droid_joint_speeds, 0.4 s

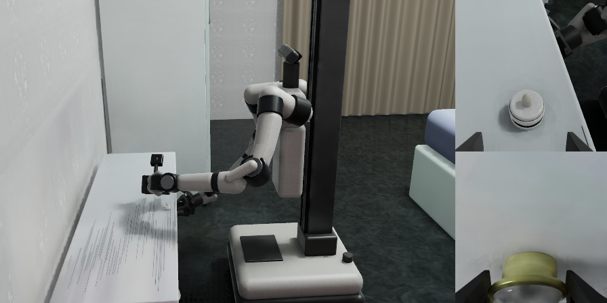R joints 13 38 -22 -79 81 -9 -29, 480 -217 -188, 90 37 -24, 2 -58 -82, 44. L joints -23 38 -29 -90 17 -1 -75, 516 46 50, -12 -88 -45, -99 14 0, 48. Torso joints 243. Base. Camera 416 1811 826, -8 -94 -34, -100 9 0

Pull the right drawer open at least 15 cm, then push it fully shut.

[0.07, 0.06, -0.01, -0.10, 0.02, -0.04, 0.02, 0.59, 0.00, 0.00, 0.00, 0.00, 0.00, 0.00, 0.00, 0.46, 0.000, 0.000, 0.000, -0.004]
